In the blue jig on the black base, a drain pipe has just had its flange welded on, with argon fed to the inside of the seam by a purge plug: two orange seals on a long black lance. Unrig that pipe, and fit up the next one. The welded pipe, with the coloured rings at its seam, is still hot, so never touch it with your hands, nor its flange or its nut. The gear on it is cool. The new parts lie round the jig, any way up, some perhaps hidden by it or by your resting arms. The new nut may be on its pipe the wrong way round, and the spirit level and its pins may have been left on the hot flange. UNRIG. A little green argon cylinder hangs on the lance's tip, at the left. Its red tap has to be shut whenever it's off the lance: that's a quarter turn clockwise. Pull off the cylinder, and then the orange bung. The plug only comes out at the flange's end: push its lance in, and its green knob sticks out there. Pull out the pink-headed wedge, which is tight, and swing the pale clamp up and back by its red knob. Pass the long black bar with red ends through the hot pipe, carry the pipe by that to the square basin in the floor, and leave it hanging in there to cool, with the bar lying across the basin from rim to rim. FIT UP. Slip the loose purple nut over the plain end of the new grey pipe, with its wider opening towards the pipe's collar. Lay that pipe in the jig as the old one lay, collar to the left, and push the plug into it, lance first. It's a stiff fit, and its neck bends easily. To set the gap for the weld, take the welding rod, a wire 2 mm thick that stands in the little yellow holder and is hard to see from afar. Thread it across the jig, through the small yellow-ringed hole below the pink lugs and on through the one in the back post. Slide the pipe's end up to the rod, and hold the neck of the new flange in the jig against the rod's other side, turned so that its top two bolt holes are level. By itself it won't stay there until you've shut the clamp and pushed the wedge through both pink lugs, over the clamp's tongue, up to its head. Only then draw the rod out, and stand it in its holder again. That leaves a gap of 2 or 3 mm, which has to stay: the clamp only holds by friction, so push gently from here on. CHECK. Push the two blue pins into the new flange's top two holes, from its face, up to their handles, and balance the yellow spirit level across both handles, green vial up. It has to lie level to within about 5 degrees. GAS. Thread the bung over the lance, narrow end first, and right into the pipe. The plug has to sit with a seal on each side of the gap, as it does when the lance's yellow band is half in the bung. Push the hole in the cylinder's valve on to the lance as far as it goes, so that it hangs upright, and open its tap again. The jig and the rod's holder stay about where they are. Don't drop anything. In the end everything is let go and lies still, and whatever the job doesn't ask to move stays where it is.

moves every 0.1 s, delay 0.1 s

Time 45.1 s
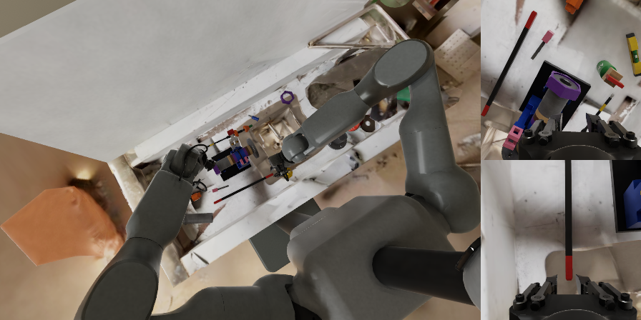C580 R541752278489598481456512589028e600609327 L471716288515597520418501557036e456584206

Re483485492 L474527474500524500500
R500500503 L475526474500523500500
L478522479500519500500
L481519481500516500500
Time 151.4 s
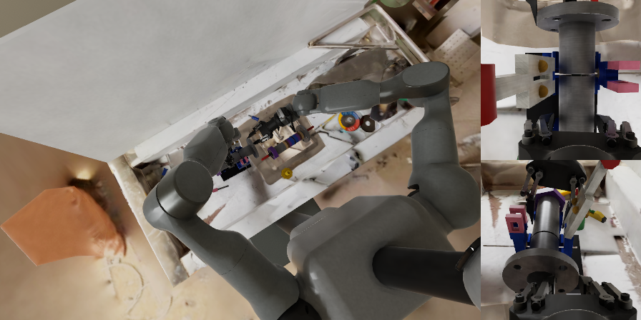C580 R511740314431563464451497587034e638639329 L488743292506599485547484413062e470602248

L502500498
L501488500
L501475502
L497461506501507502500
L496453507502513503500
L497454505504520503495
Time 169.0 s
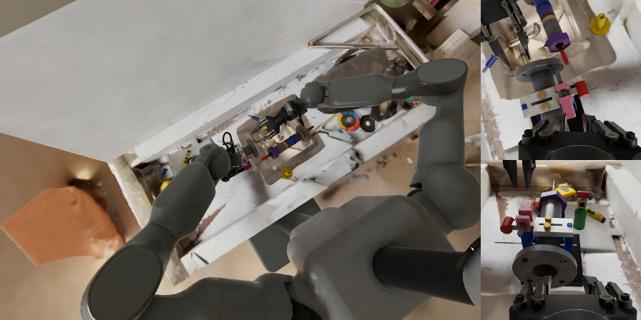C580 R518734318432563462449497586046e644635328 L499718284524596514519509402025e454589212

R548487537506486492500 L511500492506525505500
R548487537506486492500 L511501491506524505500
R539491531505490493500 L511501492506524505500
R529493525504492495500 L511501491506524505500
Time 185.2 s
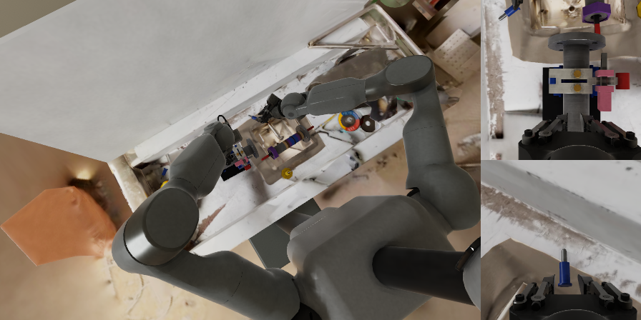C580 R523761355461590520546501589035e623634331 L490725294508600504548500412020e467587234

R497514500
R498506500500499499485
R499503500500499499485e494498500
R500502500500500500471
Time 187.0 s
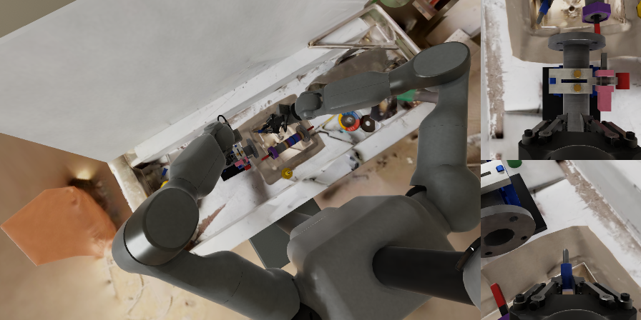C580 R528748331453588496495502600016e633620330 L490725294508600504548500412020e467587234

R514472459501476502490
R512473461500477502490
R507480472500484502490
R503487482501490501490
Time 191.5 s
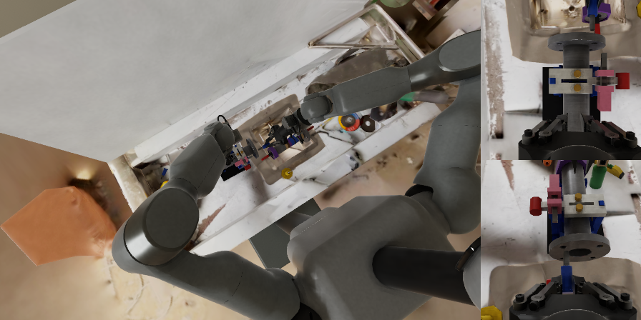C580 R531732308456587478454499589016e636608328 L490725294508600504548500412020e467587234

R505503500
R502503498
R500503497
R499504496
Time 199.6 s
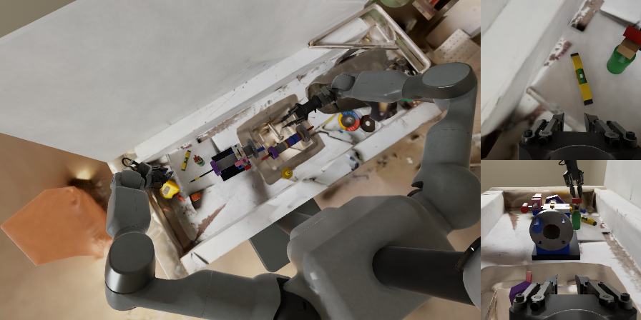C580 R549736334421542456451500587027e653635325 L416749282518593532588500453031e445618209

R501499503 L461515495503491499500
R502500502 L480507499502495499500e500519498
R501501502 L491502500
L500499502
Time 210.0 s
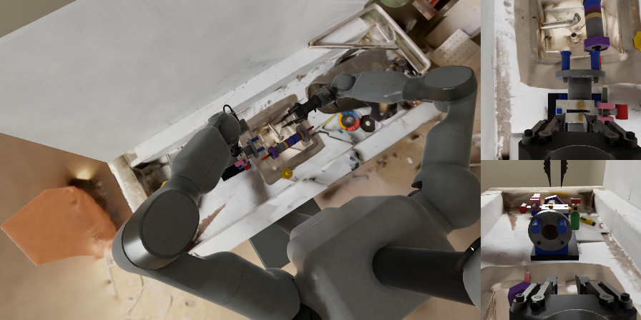C580 R549736335421542456452500587027e655637324 L498717301514599508548500412027e467586234

L480520482497500504500
L484521486498500503500e504502507
L493513492e506499507
L497504496
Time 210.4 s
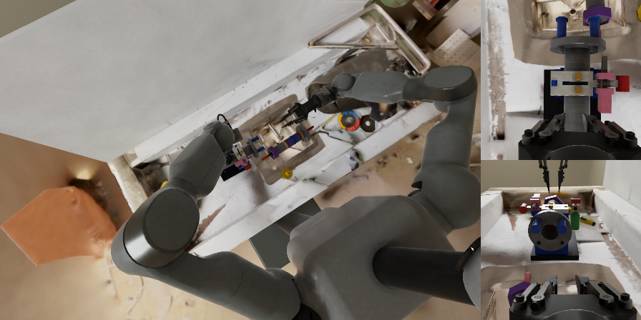C580 R549736335421542456452500587027e655637324 L490724295508600504548500412027e467586234

hold
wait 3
R491499495501500503500
R481498489503499505500
R468497478504498509510
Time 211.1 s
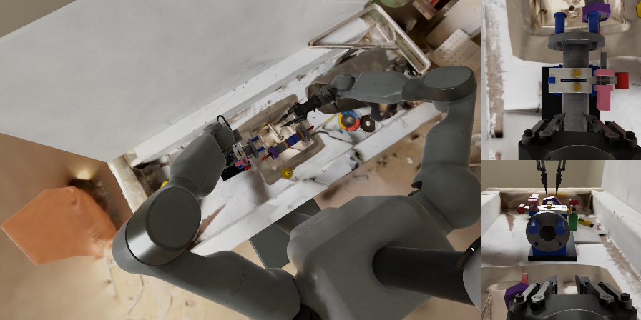C580 R547736334419541457452497588027e654638324 L490725294508600504548500412027e468585235

R458496473505498512510e495521499
R456497469505498512514e494527497
R455496470505499513509
R464497474504498511509
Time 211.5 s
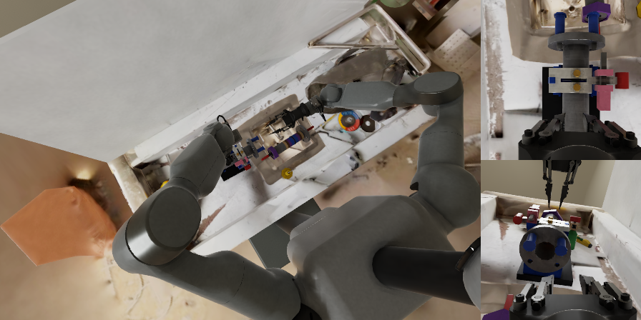C580 R531735326414532459452481586041e652645324 L490725294508600504548500412027e468585235

R472498477502498508506
R485499488501499504500e500515496
R495499494e505511495
hold
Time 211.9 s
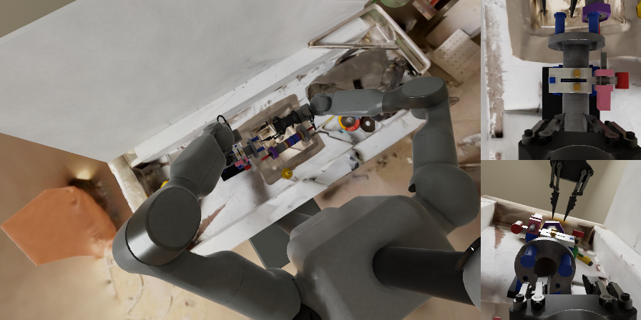C580 R522734319413525458453474584048e648650324 L490725294508600504548500412027e468585235

hold
hold
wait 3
R490503495
R480505490
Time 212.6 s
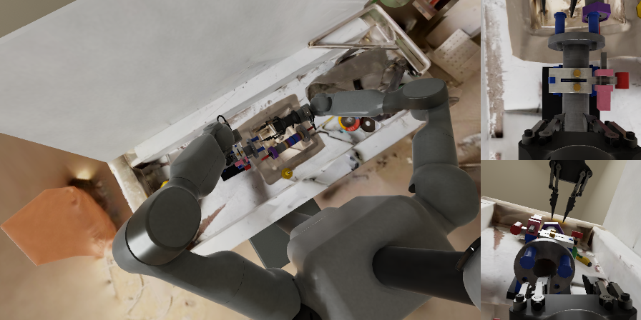C580 R522734320412525459453474584048e649651323 L490725294508600504548500412027e468585235

R473506486
R473506487e490519496
R481505491e496519494
R488502495
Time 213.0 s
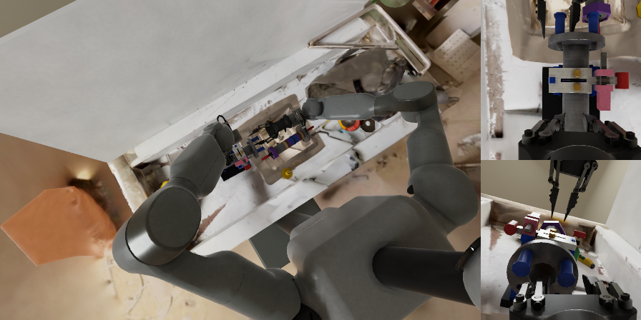C580 R512737315413525458453474584048e644656323 L490725294508600504548500412027e468585235

R495502498500501500494
R497500500500500500494
R499499500500500500488
R498499501500500500488
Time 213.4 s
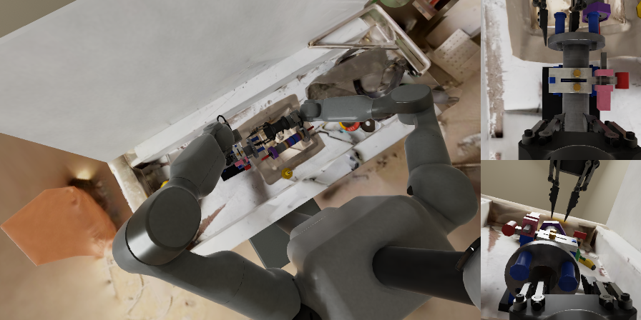C580 R511737314413525459453474584043e644658322 L490725294508600504548500412027e468585235

R498499501500500500488
R499499501500500500488
R499499500500500500488
R499499500500500500494
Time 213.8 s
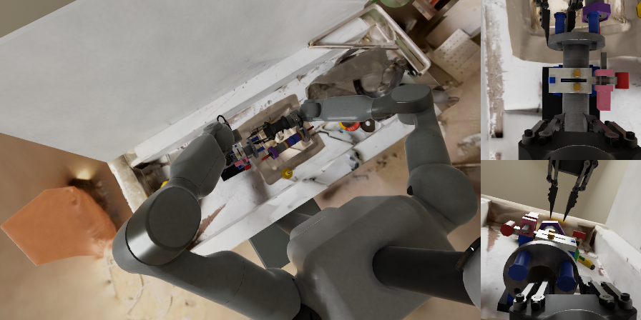C580 R510737314412525459453474584033e644658323 L490725294508600504548500412027e468585235

R499500500500500500494
R499500500500500500494
R499499500500500500504
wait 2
R500499500
R501499501
R502500501
R502500501e507508494
R502499501e507508494
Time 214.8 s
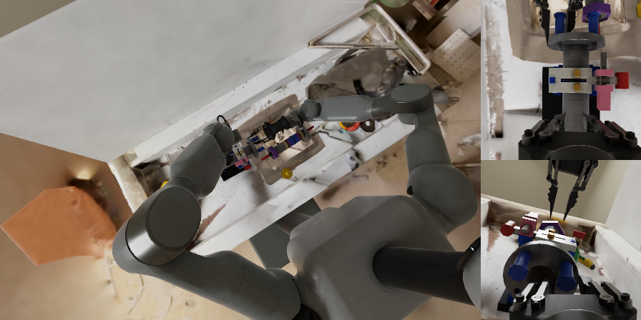C580 R510737314413526459453474584033e644658322 L490725294508600504548500412027e468585235

R502499502
R502500501
R502500501
R501500501
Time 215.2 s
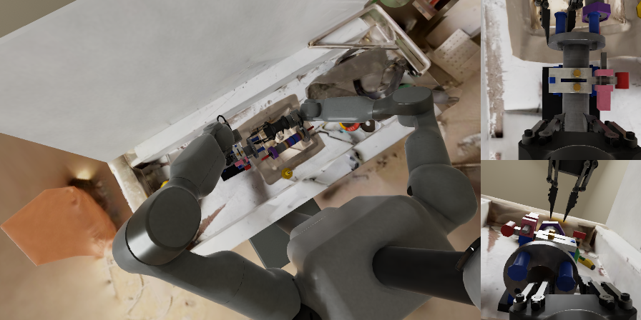C580 R511737314413525459453474584033e645660321 L490725294508600504548500412027e468585235

R501500502
R501500502
R501500501
hold
R501500501
R501500501
R501500501
R501500501
R502500502
R502500502
R502501502
R501501502e503504497
R501501502e503504497
R501501502
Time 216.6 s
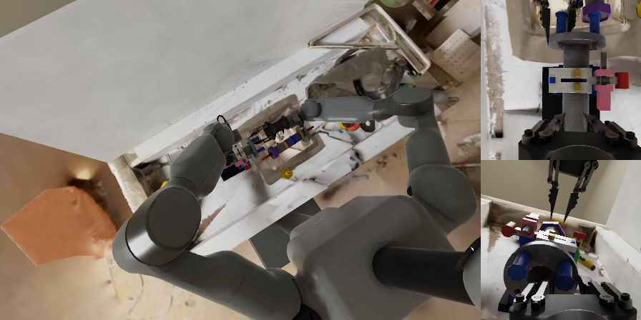C580 R511737314413525459453474584033e646661321 L490725294508600504548500412027e468585235

R501501502
R501501502
R501501501
hold
R501501501
R501501501
R501501501
R501501501
R501501501
R501501501500500500514
R501501501500500500514
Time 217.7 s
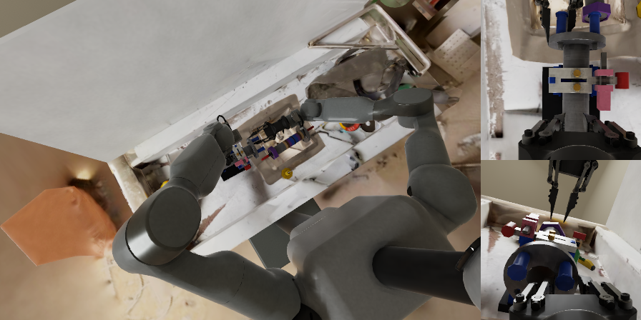C580 R511737314413525459453474584034e646661320 L490725294508600504548500412027e468585235

R500501501500500500511
hold
R498500499
R498499498
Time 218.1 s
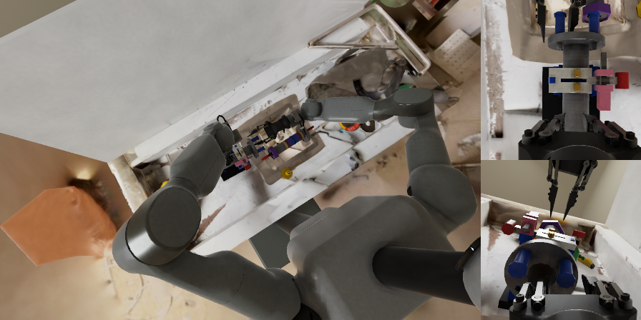C580 R512737315413525459453474584046e646661320 L490725294508600504548500412027e468585235

R498499498
R498499498
R498499498
R498499498
R498499498
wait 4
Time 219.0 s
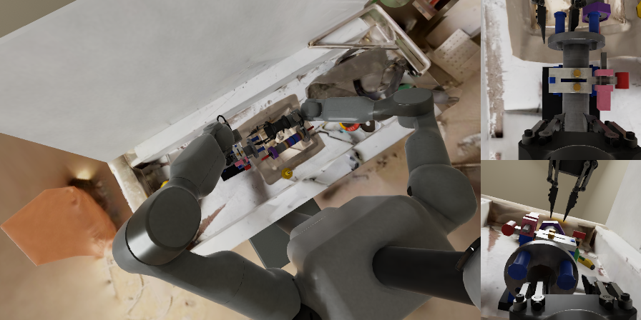C580 R511737315413525459453474584046e647661320 L490725294508600504548500412027e467585233

hold
R508498504 L488497499502494498500
R517496508 L477494498505488496500
R524494513 L461491496508481495500
R526494515e522497493 L455490493510478493500e475501451
R535494518498502493500e528491492 L445494492510477492505e475507448
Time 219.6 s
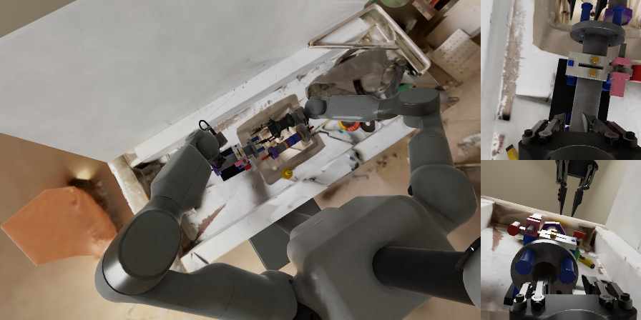C580 R517735317413525458452474584046e651659320 L479722294512598515565503424027e460587222

R544497522495503487500 L439499491509477492505
R550494527495502484500 L433506492509478493500
R552494530495502483500 L432510493509480494500
R543493526496502486500 L438516493507482495500
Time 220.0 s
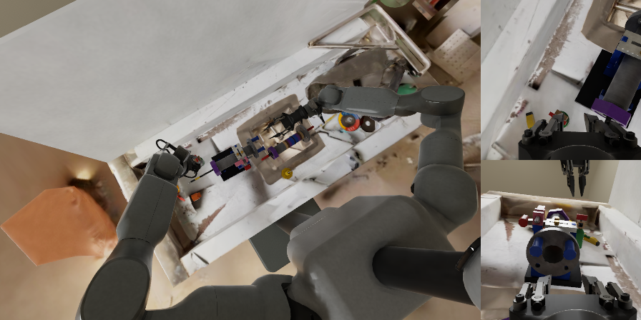C580 R535735324418538457450491586046e661653318 L455722291516593533585504448031e451593203

R533495521497502489500 L445520493506484495500
R517497511499501495500 L459531498505488496500e489533493
R506498506 L469540501504491497500e490536503
R503501502 L483550506503493498500
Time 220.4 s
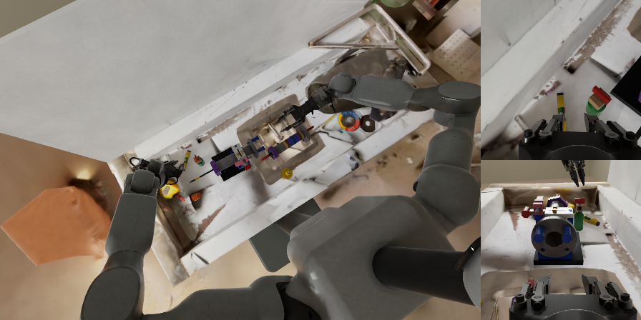C580 R545733330423547456451500587046e665647317 L435732290514589544594501466031e446604198

R502501502 L487557507502494499500
R502501502 L494549505501496499500
R502501502 L493538503500497499500
R502501502 L495519503
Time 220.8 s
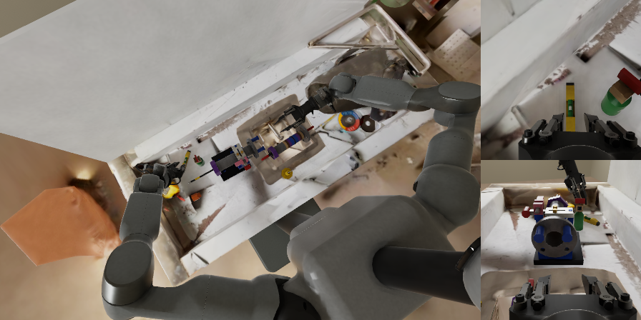C580 R545733330423546456451500587046e665647317 L431752292513587548596500474031e444618205

R502500502 L498506501e499508499
L499499502e499503495
hold
hold
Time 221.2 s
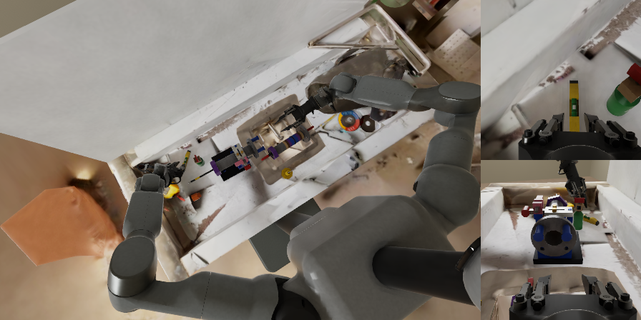C580 R545733330423547457451500587046e666647316 L430755293513587548597500474031e444622206

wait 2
L501510504
L503519510
L505524513
L503524513
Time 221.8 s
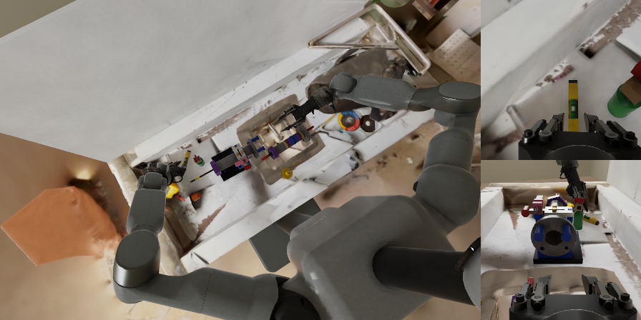C580 R546733330423547457451500587046e666647316 L431759294513587547597499474031e445625209

L501517509
L500510506
L498503504501499501469
L500501503501499500469
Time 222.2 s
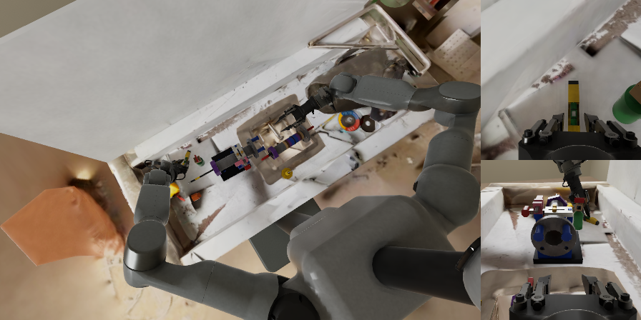C580 R546733330423547457451500587046e666647316 L432766298513587548597500474026e446631214

L501500501500500500480
L501500501500500500486
L501500501500500500486
L501500500500500500486
L501488500
L501476501
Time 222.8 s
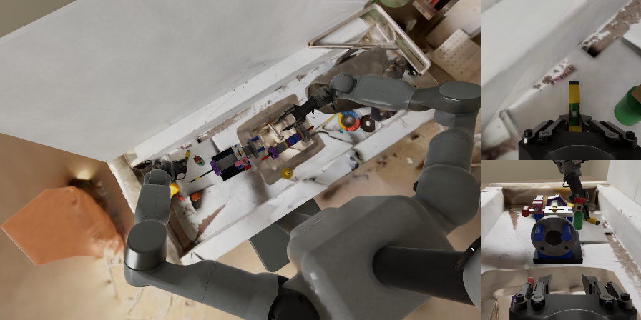C580 R546733330423547457451500587046e666647316 L432766298512587548597500475016e446629214

L500456502501498500490
L502444501501497500490
L504436502501496500490
L506435503501496500490e498469463
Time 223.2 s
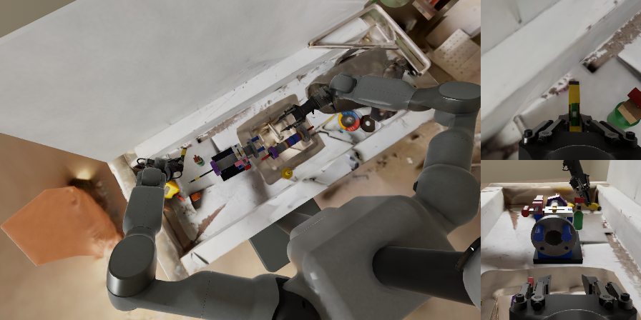C580 R546733330423547457451500587046e666647316 L431751298511587548598500478016e445620207

L508436503501496500490e499474463
L509437504501496499490
L519449507501496499490
L526461508501494500490
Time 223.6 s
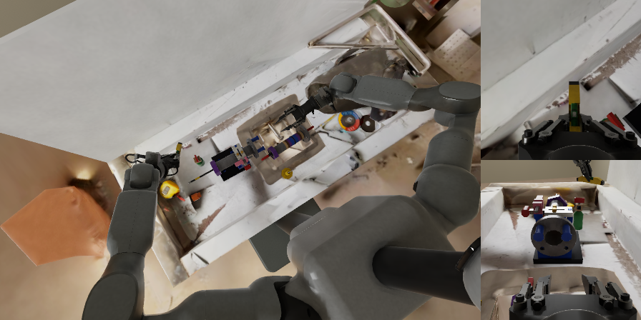C580 R546733330423547457451500587046e666647316 L433726298508587548599500485016e445608194

L544477507501492500490
L554486510501491500490
L567495509500491499490e504486516
L570498511500490499490e506484528
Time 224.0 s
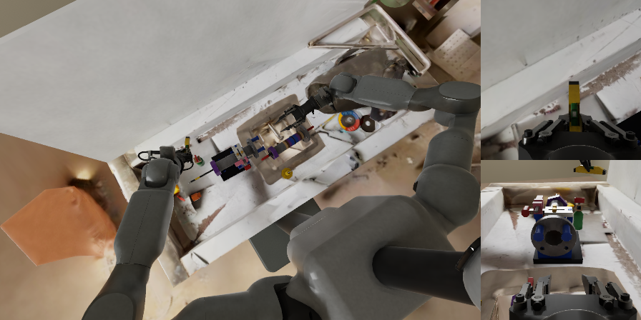C580 R546733330423547457451500587046e666647316 L449715302499587550600500502016e445604191

L570500508499490500490
L570501508500490500490
L572501509500490499490
L571501508500490499490
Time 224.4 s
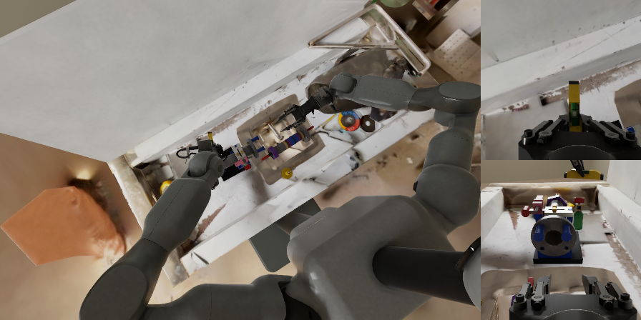C580 R546733330423547457451500587046e666647316 L476714306490587549598500520016e448600205

L569500509500490500490
L569501509499490500490
L567501509500490499490
L564500510500490499490e525525554
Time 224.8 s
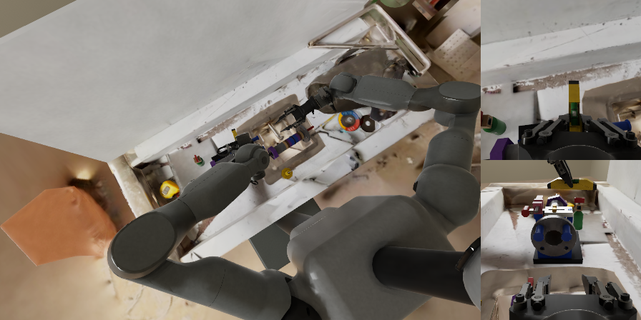C580 R546733330423547457451500587046e666647316 L499715310482587546594501535016e455601226

L551503507500492500490e520531542
L541505507500493499490
L522514502500496499490
L511520500500498500490e503527510
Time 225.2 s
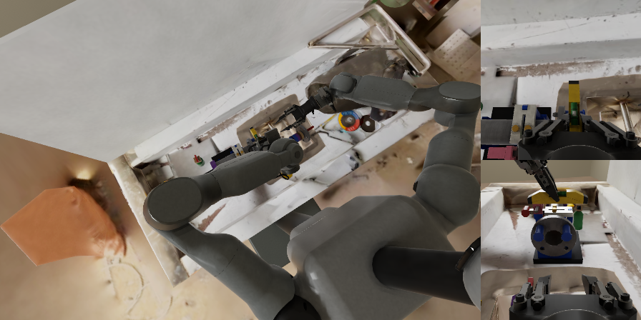C580 R546733330423547457451500587046e666647316 L520716313477587544588500547016e464610244

L501524495e498529503
L501523495
L498513498
L498506498
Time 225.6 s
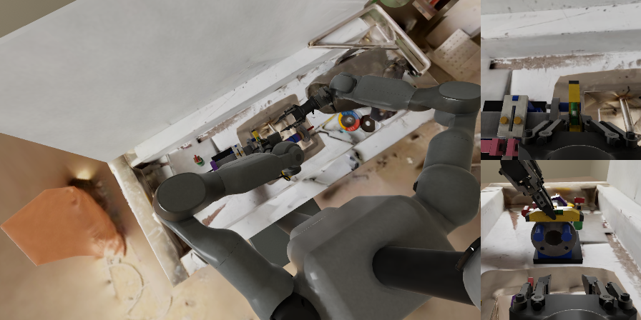C580 R546733330423547457451500587046e666647316 L523724312476587544588500548016e465620247

hold
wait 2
L500504498
L500506498
L500507497
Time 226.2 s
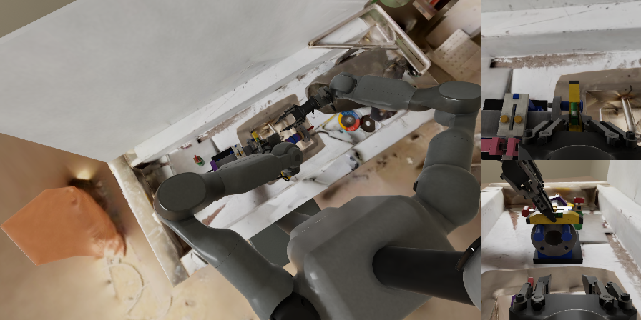C580 R546733330423547457451500587046e666647316 L522726312476587543587500549016e465621247

L500504498
L500505498
L500505499e498508498
L500505499e498508498
